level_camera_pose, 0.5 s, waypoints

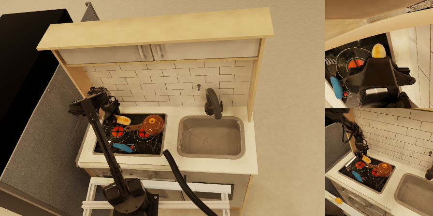R -344 832 599, 1 100 -1, 39 1 92, 21. Camera 856, -14 79 59, 98 18 0
R414708400501600499539501592021

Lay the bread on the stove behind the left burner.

R414708400501600499538501592039
